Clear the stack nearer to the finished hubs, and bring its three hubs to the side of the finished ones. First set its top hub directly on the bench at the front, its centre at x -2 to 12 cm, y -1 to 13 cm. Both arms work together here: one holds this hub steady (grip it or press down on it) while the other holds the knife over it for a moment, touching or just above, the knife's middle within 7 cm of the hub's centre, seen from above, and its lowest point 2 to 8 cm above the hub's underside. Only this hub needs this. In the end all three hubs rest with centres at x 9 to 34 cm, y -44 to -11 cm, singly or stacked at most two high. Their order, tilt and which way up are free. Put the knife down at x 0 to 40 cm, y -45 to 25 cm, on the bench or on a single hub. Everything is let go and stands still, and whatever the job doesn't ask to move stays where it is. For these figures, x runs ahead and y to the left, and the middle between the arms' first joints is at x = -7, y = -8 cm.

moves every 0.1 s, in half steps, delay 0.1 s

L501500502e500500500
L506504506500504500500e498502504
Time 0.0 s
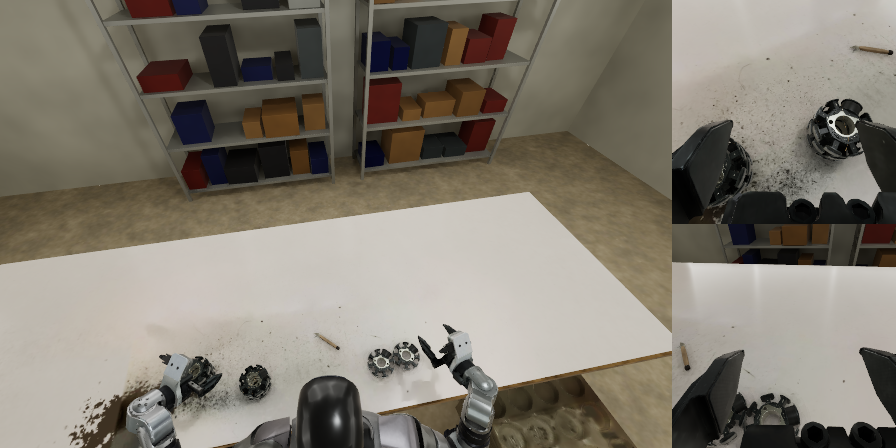C546 R561701341461529588592504539082e569716275 L409706320539559570589496454082e417698258

L512508511500510500500e496504509
L521512518499516503500e495506518
L528516525499522506500e493508523
L533520529500526507500e493508526
L539524532498530508500e491506531
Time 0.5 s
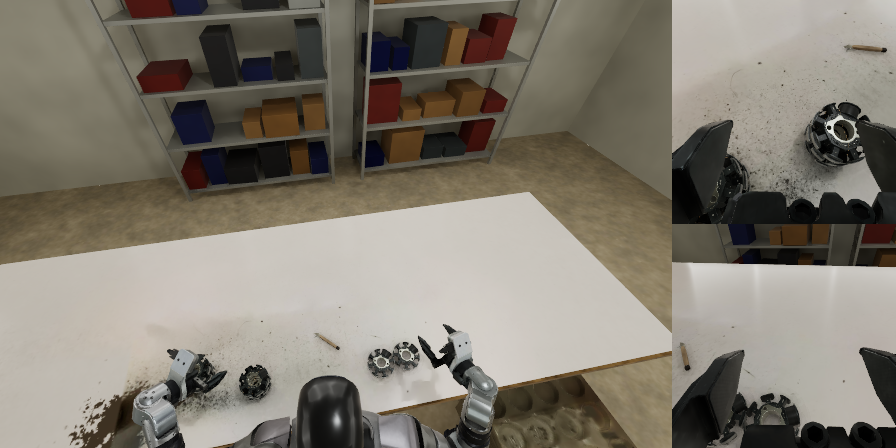C546 R561701341461529588592504539082e569716275 L413709324546559566584497445082e416699262

L546526535498534511500e492506536
L551526536499538513500e492504540
L555526534498542515500e493502542
L558526532499544517500e494500544
L560526531499546522500e494496546
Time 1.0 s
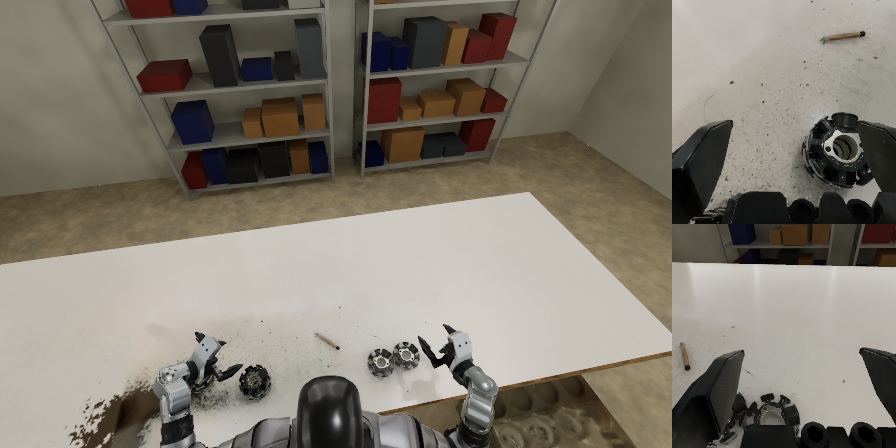C546 R561701341461529588592504539082e569716275 L424713333558563552565503424082e414700270

L559526526499548524500e496492545
L558526520498550527500e497488544
L555526515499548529500e499486543
L548526512500548531500e500482540
L542524507501546532500e502478537
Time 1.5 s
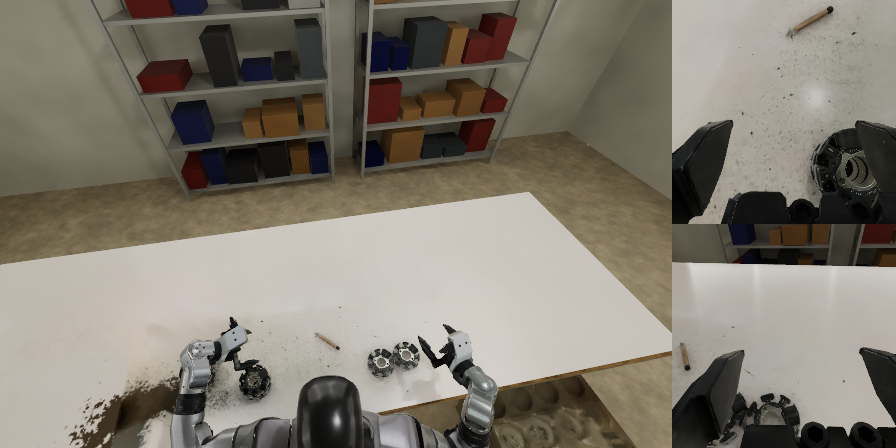C546 R561701341461529588592504539082e569716275 L436717337561572534537512408082e414698279

L533522503500546533500e502474534
L525522498500542533500e502474529
L517520497500540533500e504472526
L509522492498536534500e504472521
L502518492500534533500e503470517
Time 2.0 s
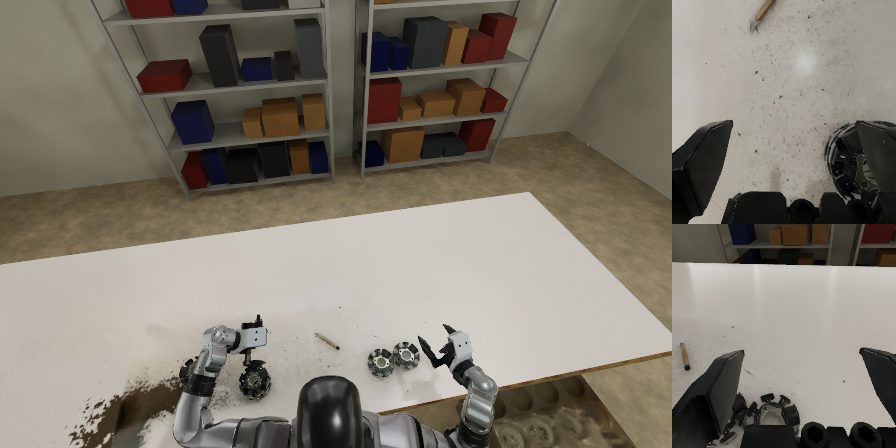C546 R561701341461529588592504539082e569716275 L443720338551585517502518402082e414693286

L495518489499530532500e505472511
L491516489498528530500e505472508
L486512490498524527500e504474507
L481512486497520525500e504476502
L480512484495518522500e503480498
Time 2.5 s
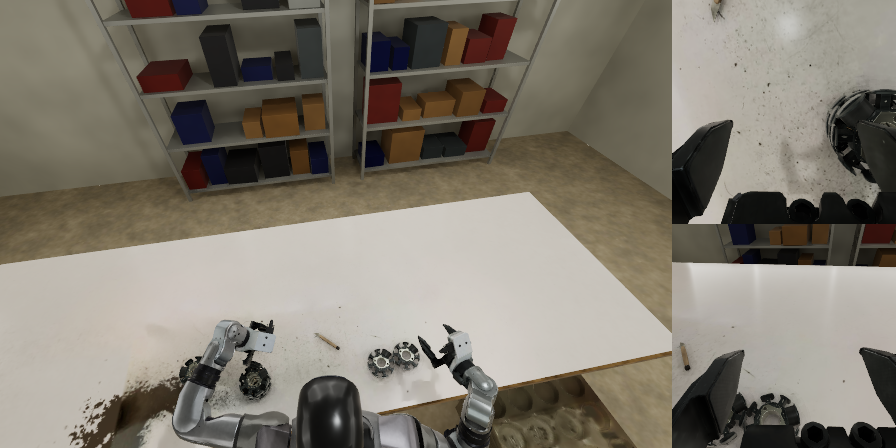C546 R561701341461529588592504539082e569716275 L442723336534594507477516404082e415687288

L481506488498516520500e503482498
L482504490498514515500e503484498
L481506488497510514500e502488496
L485502491498508511500e502490496
L487500494499504510500e502492496
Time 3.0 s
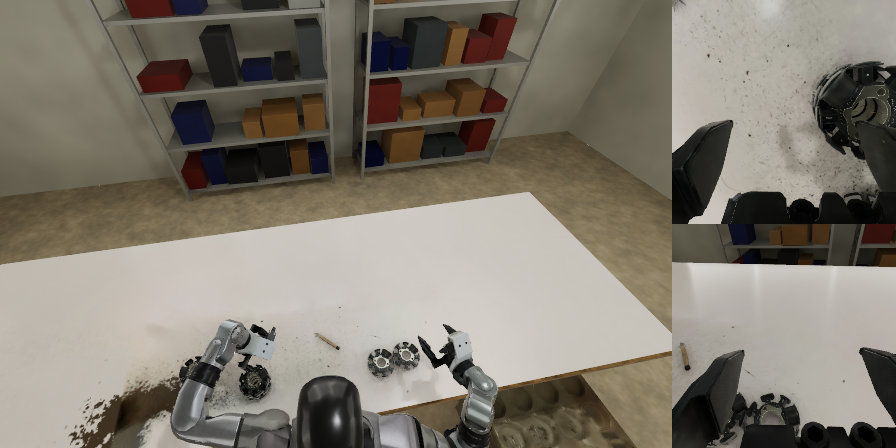C546 R561701341461529588592504539082e569716275 L438725333522597501465509407082e416684288

L492496498502504506500e501494497
L496498500e501496497
L497496502
L498494504
L498494504
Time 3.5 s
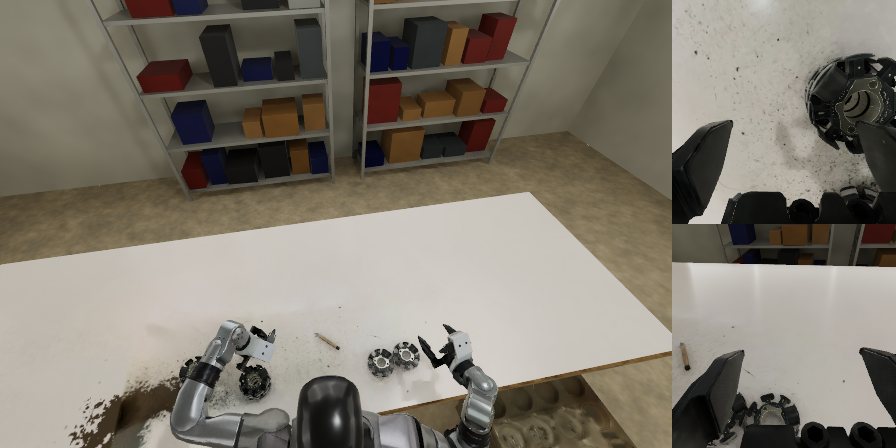C546 R561701341461529588592504539082e569716275 L437725332520598500463507407082e416683288

L498494504
L499496503
hold
hold
hold
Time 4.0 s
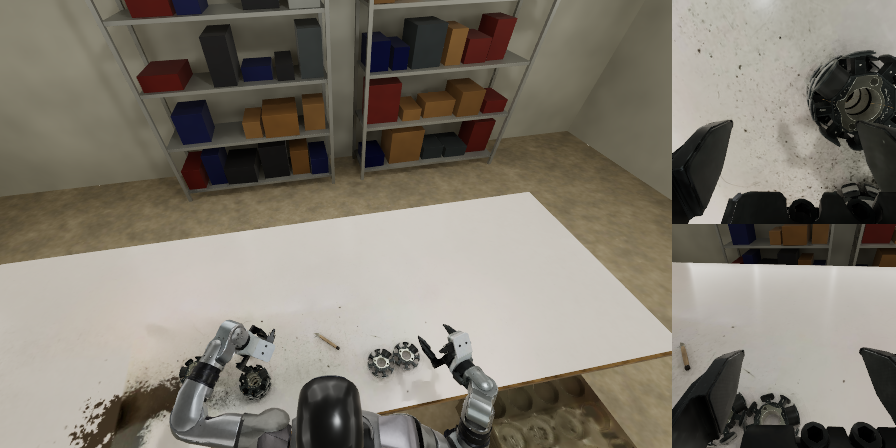C546 R561701341461529588592504539082e569716275 L437725333520598501463509408082e416683287

hold
R476512503495494496460 L499510487493498497464
R452524507492488491460 L496518472488498496464
R418540509487480487464 L497528462483498492477
R400550511483476485483 L503532460481500488500
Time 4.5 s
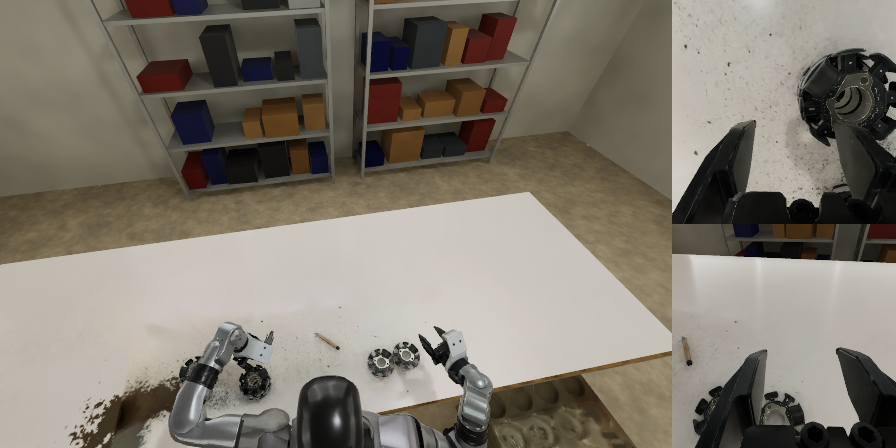C546 R555705343458534585590502544038e568716278 L436727329520598496465504406047e416682286

R382560511479472482494 L506536472487502491500
R373568512474470478500e495496560 L505538485494502494500
R364576510472468478500e499484562 L504536495
R358580504468462480500 L502534496
R356576504469462481500 L503526498
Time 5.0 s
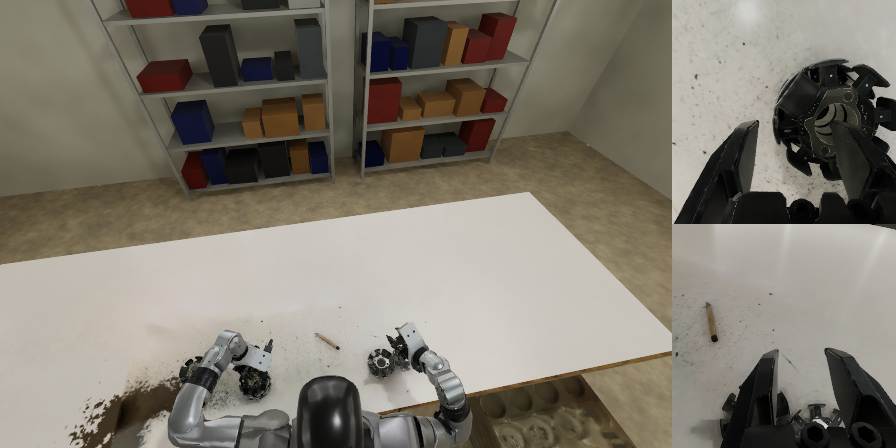C546 R529717347450553568579496561032e566716292 L436734326524597491465500406047e416682285

R358578504470464479500 L503520498
R368580501469466477500e467468587 L503512498
R376574502471470480500e455472583 L503508498
R396564504477476482500 L503504498499500498470
R409554503480478487500 L503504498499500498470
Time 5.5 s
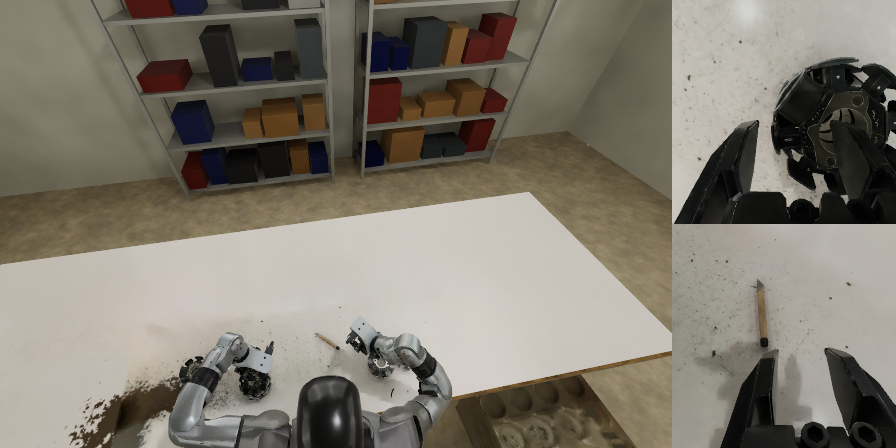C546 R501731349445571544561498579032e558712310 L436737325523597491464499407035e416683285

R435540506487484487500 L504504500499500498482
R453528511493490488500e466478536 L503504498497500499486
R474512507497494492500e488476522 L503504498499500498486
R485500507 L503504498499500498486
R490492504 L503504498
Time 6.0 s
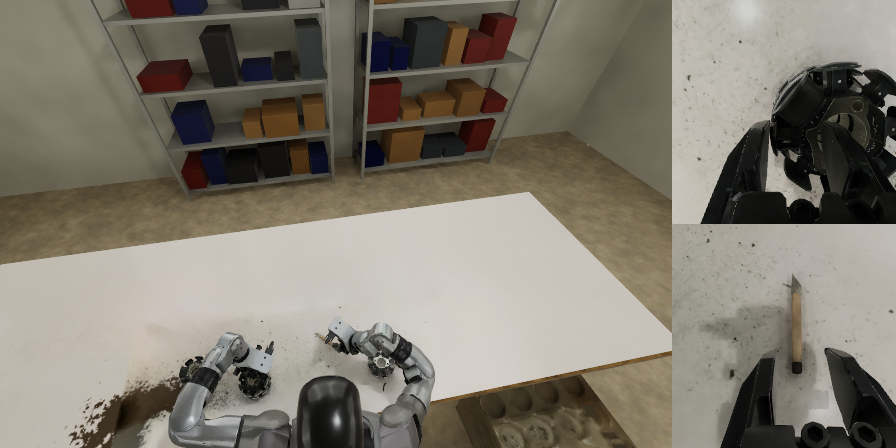C546 R492739349448579533555501584032e551710318 L436737326524597491465500406032e416683286

R492486505
R493484507505498504500
R493484507505498504500
R494488506
R496490505
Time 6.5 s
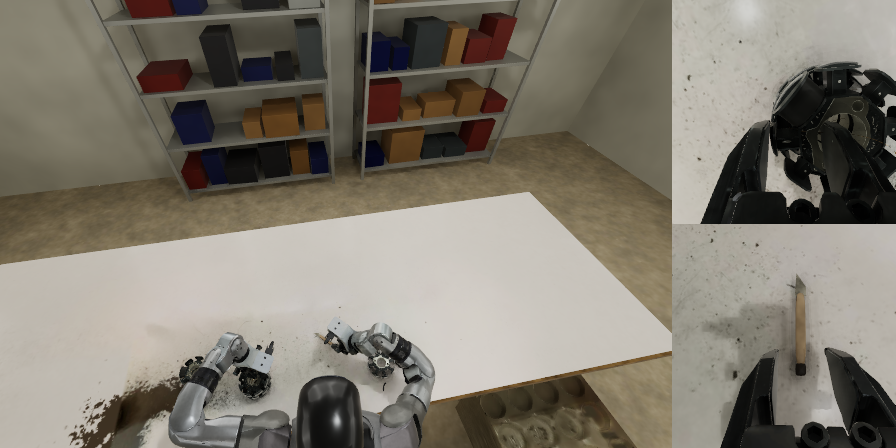C546 R492738349447578533554501584032e551710318 L436737326524597491465500406032e416683286

R498494504
hold
hold
hold
hold
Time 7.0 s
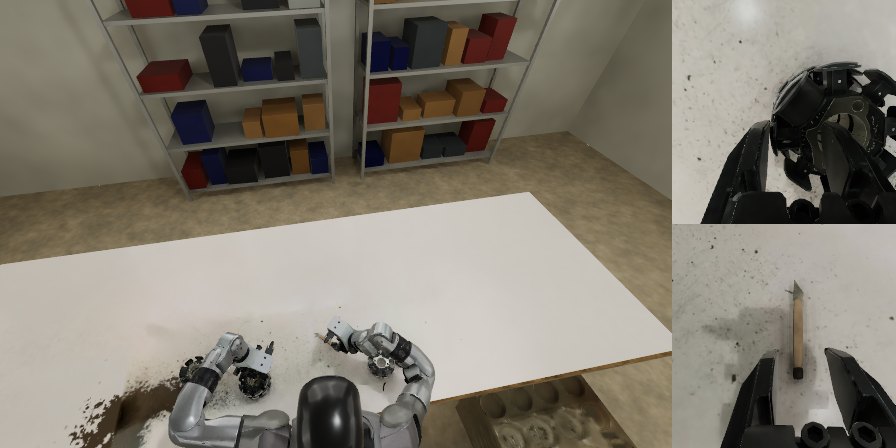C546 R491737349446577533554501584032e550710318 L436737326524597491465500406032e416683285

R492514505500502500500 L502480499
R485530510500504500500 L502460499
R483544511 L534450498499494498490
R491550508499506498500 L564450500502488499490
R496546505 L605476498500480500490
R498540501 L627498495500476500490
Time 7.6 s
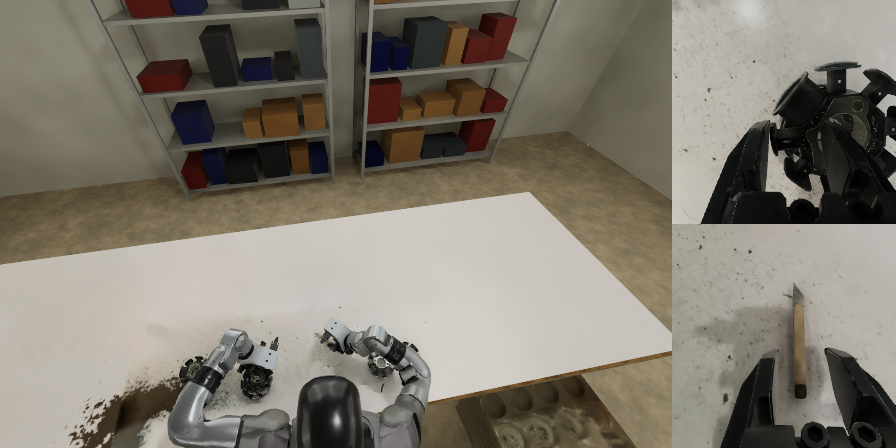C546 R488743351447577535556501583032e548712318 L443730326524597492468500405032e416683287

R502532499 L628522493498472501490
R501526497 L608532496500468504490
R501516497499500498469 L564556497499474506490
R502512496498500497469 L529572498500484507490
R501508494496498498482 L504572502502492506490e505528508
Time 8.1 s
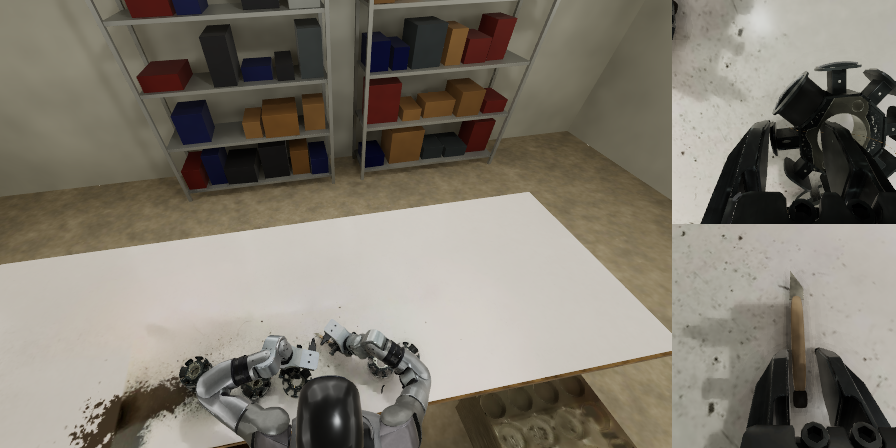C546 R488747352447577536557500582015e548714316 L468737325526596494482498402032e421694305

R501508494496498498490 L503560505
R501508494497498499490 L499542503
R503508493499500498490 L501530502
R503508493 L503512505
R503508493 L503504505
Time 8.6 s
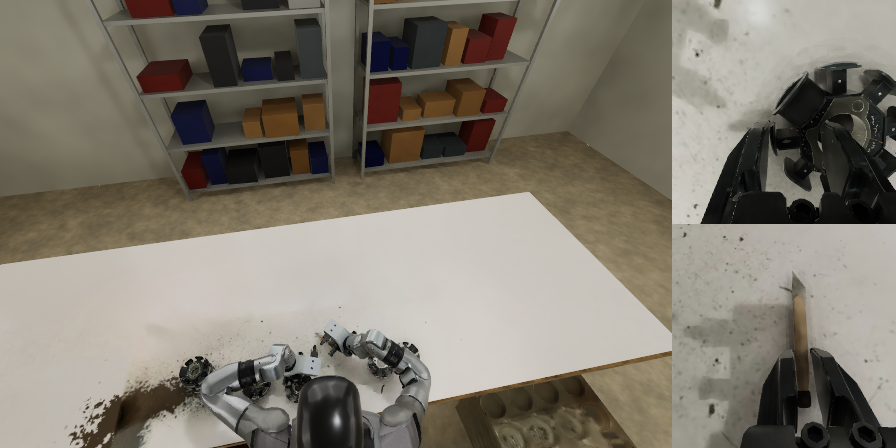C546 R488747352447576536556500583012e548714317 L468748324524597494485498401032e421698305

R501508494
R501506494
R502506496
R502506496
R502506496
R502506496
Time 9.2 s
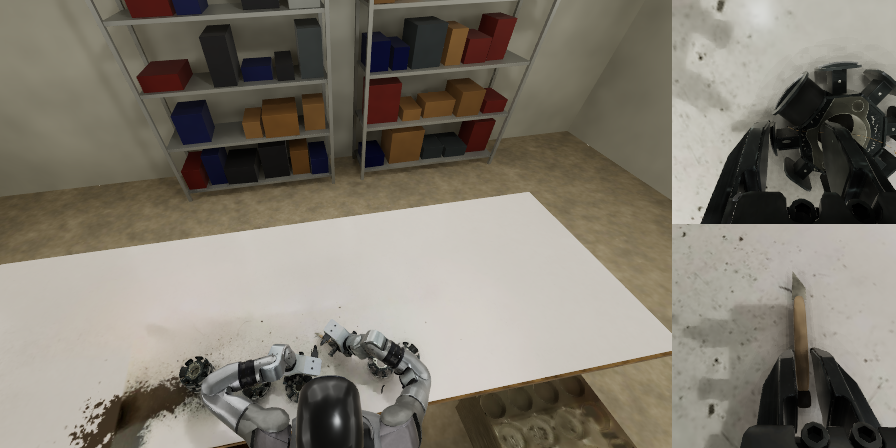C546 R488747352447576537557500582012e548714317 L468748325524597495484499401032e421699305

R502480496
R502456496
R505436478497492499490
R502424466500486504490
R509442435502466506490
R516462412502450506490e557464481
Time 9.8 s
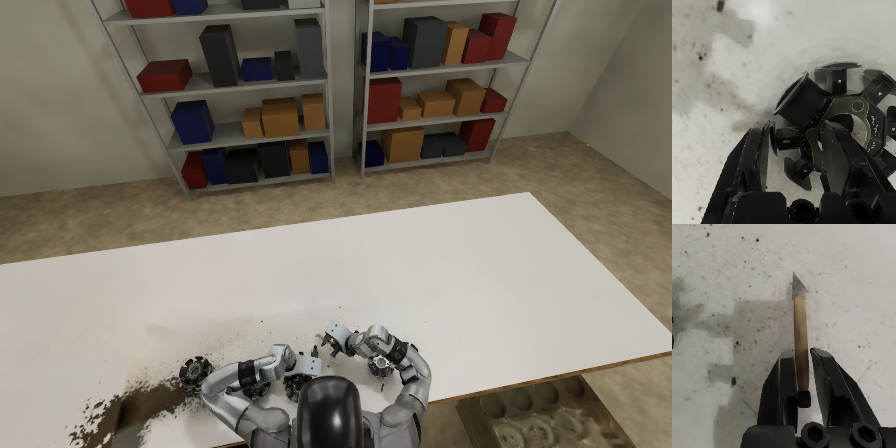C546 R490740347447579532552500585012e550711317 L468748325524597495484499401032e421699305

R519476396503440505490e568464469
R519484391505438504490
R498488400503436508490
R494488423506440506490
R467490440507460507490
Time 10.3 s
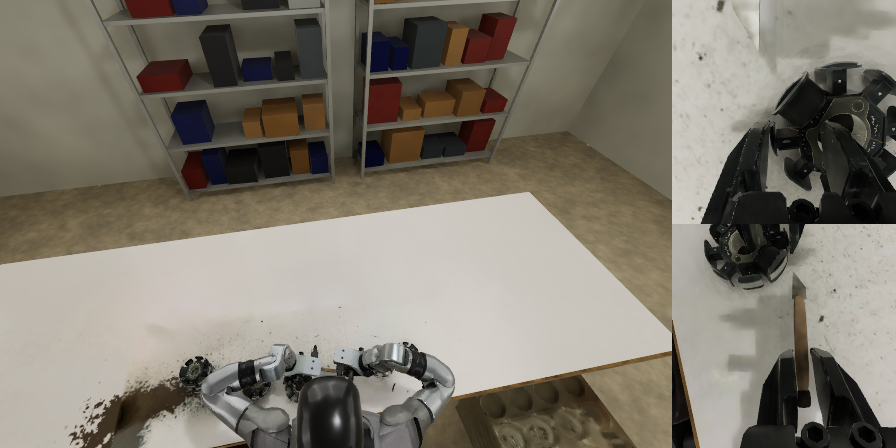C546 R495737323437578502507503600012e559706313 L468748325524597495484499401032e421699305

R450496444505478504490
R437496457502492503490
R446500470e445496544
R458502486e463480535
R465502494
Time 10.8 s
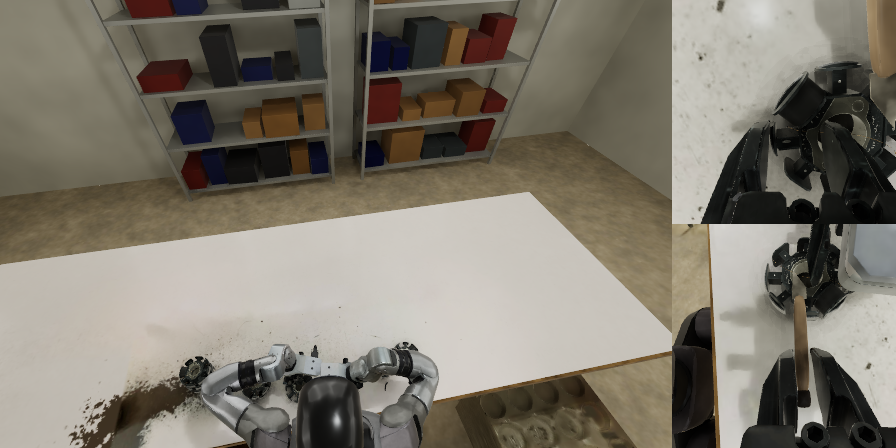C546 R485737315437577498496499600012e552709317 L468748325524597495484499401032e421699305

R475500494
R486496500
R494492502
R494490502
R492490503
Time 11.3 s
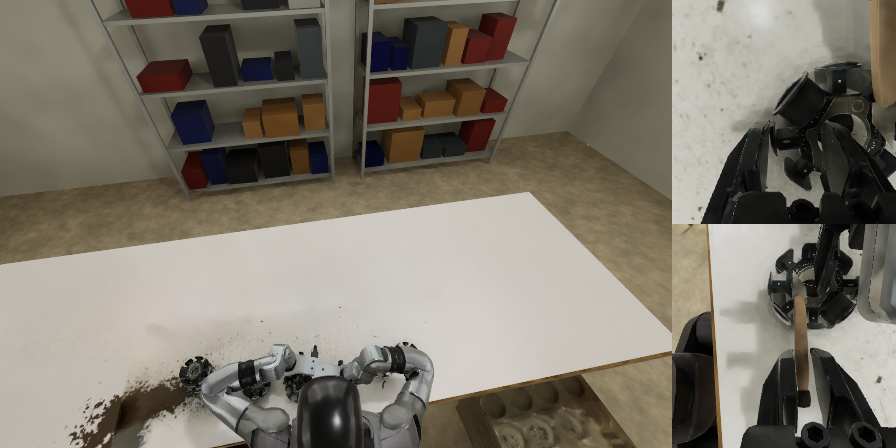C546 R482738314438578497497501600012e549707320 L468748325524597495484499401032e421699305

R493490504
R495494503
R497496502
R498496501
hold
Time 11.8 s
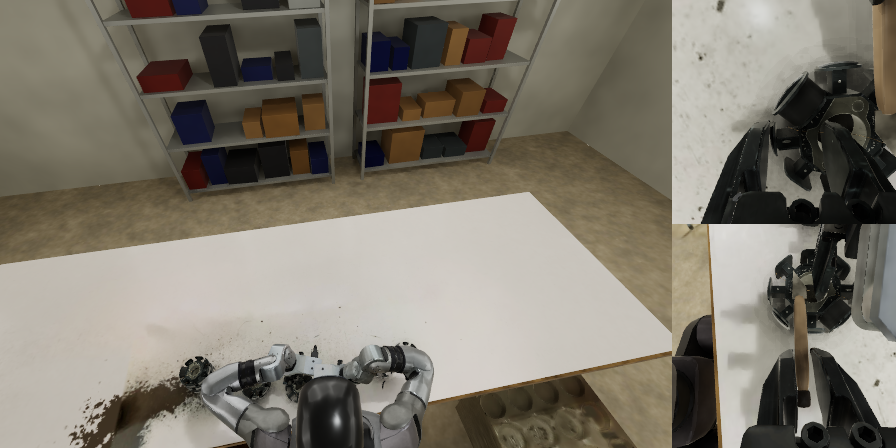C546 R481737314436577498497501600012e549707320 L468748325524597495484499401032e421699305

hold
hold
hold
R530494502
R557486504
R589480522
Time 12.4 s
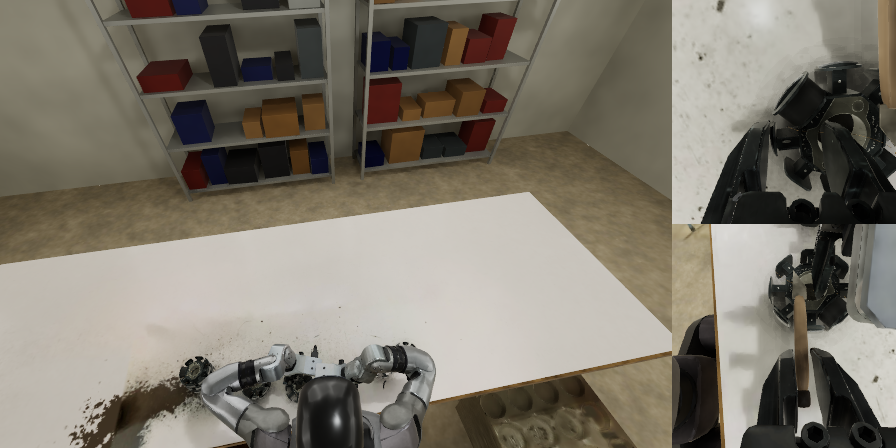C546 R484737314436577497498502600012e552706318 L468748325524597495484499401032e421699305

R599476537
R593480572507520500490 L500480500
R575482592510540501490 L500460500
R567488614507552503490 L517432501
R573494631504556502490 L533416500
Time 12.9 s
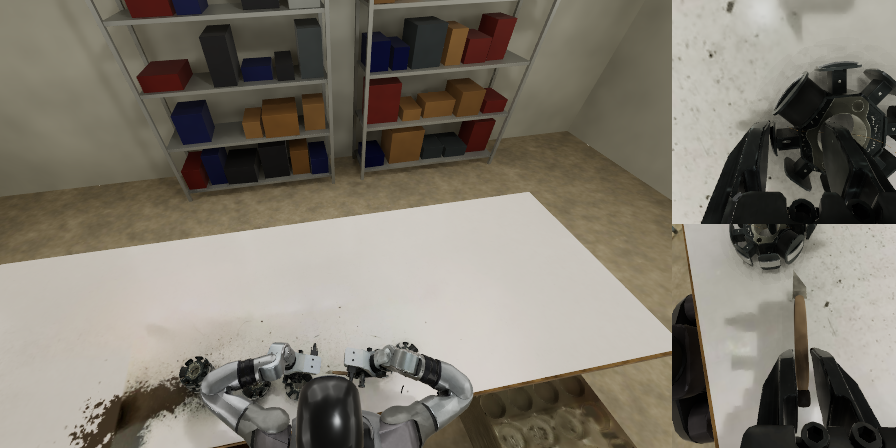C546 R504733328437577508516502599012e568700305 L468743326524597497485500401031e425697309

R579498644503558501490 L575434502
R583502644502558499490 L605460502497500499490
R587504641501558497490 L625482504
R587506639501558497490 L620490514498494504490
R584508629500556496490 L609502504492496505490
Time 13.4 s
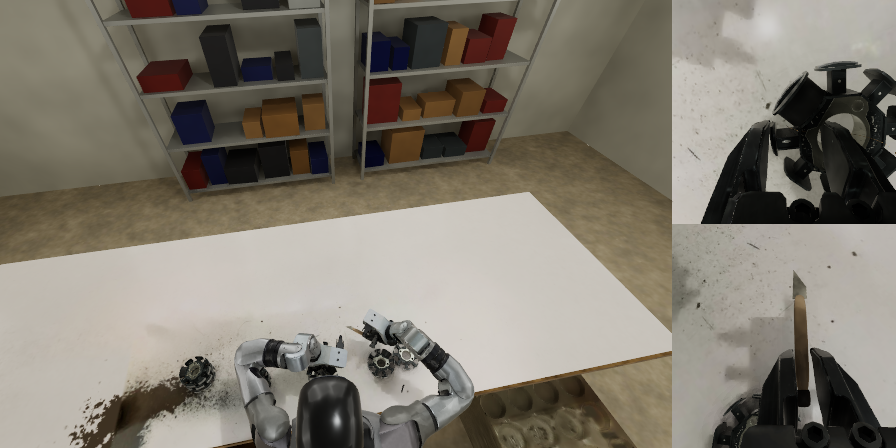C546 R518732355444576532552502586012e568699306 L490733328526597498480503402031e441694323

R580510620500556496490 L604512503493498504490
R563536585500540496490 L572534509
R550560556498526497490 L548550512
R530568528500510496490 L522554512e509516499
R517566513501504494490 L513548509e499506498
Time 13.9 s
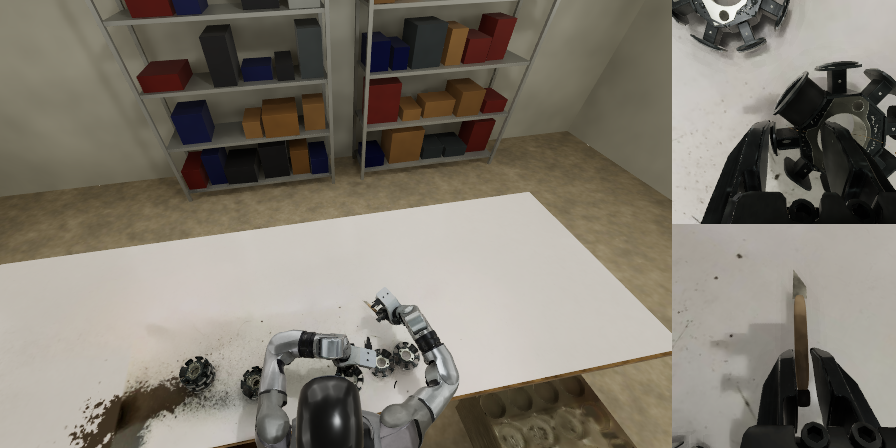C546 R530740375456577546575503566012e562701312 L507742328522597496481500402032e459695328

R511550502 L506534501
R507534503 L507524496
R505516504 L506508498
R506510501e494512499 L507498500
R506504501 L506496498
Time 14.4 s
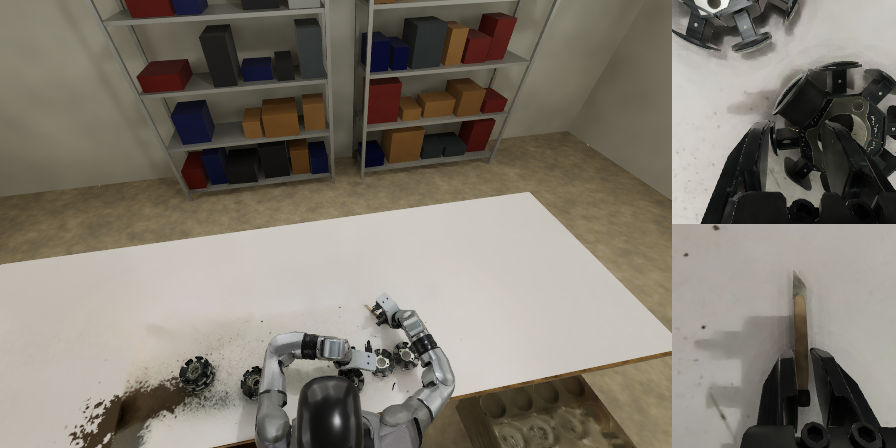C546 R531748376457577547575502566012e561705312 L507748328523597496482500402032e459697327

R507502500 L504496500
R506502498 L504496500
R506502498 L503496498
R504502500 L504496500
R504502500 L504496500
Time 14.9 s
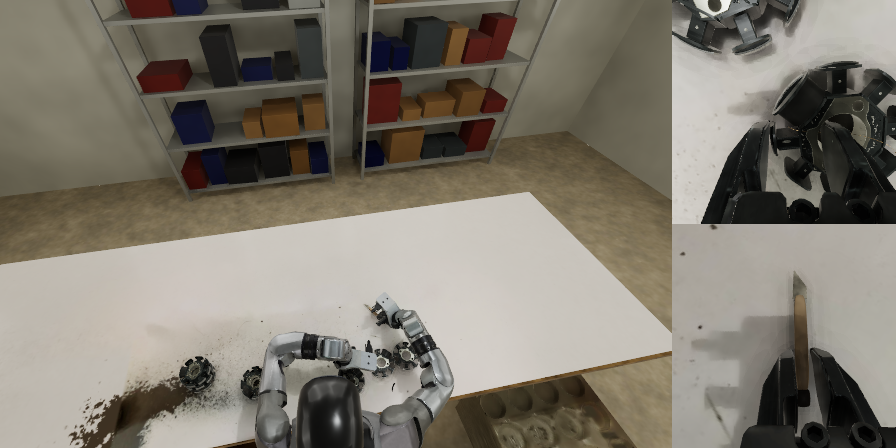C546 R531748376457577547575501566012e560706312 L507748328523597496482500402032e459697327

R503502498 L502496499
L501496502
L501496502
hold
hold
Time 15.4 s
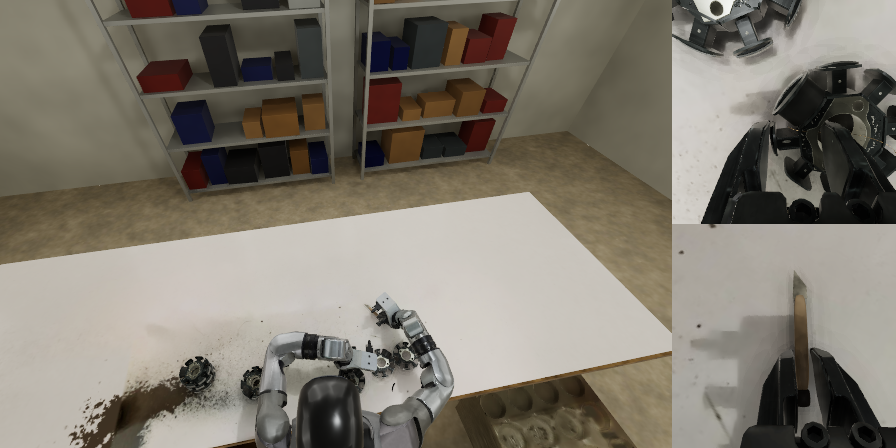C546 R531748376457577547575501566012e560706312 L508748328523597496481500402031e460696327

hold
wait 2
R500502500498500501518 L500500500500500500516
R502502499498500501518 L500500500500500500516
R500500500500500500513 L500500500500500500512
R497496502
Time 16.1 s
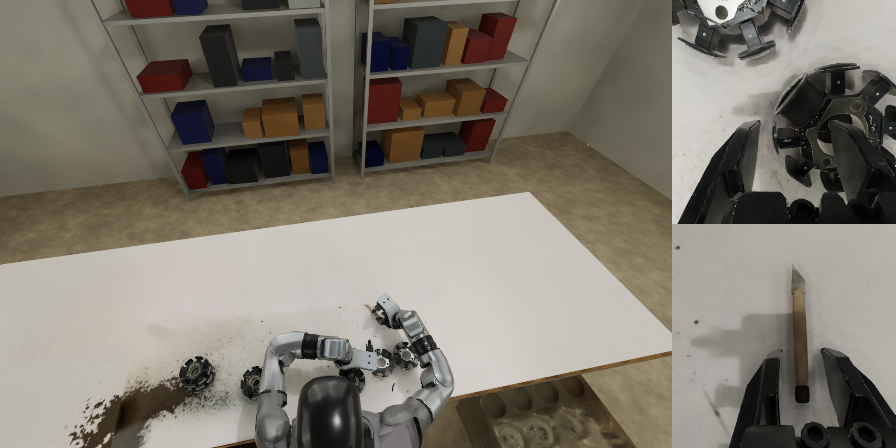C546 R532748375458578546575502566028e560706312 L508747329524597496481501402046e460696327

R498496504
R498496504
R498496504
R499468503 L497472499
R499440503 L494442499
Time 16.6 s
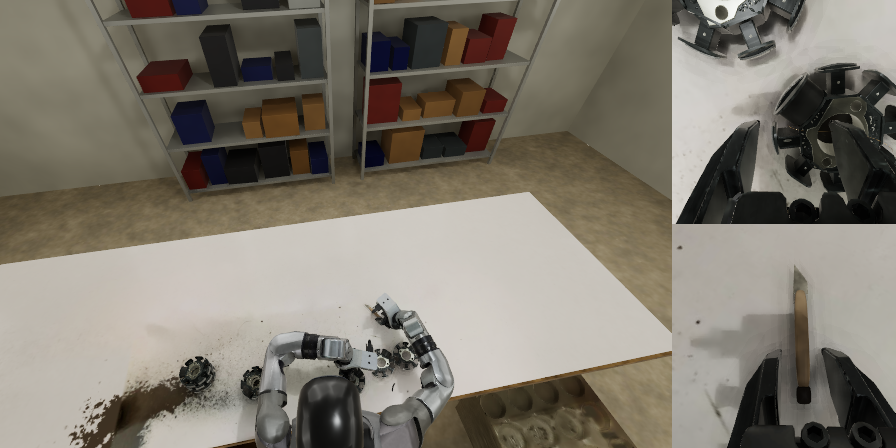C546 R532748375458578547575501566028e561705312 L508747329524597496481501402046e458695327

R532424499 L456434497500502500500
R562428494 L416446494497504499500
R599446492 L376466491497508499500e369440462
R612464493 L367478484497514499500e360444432
R608476496 L359492483498516501500
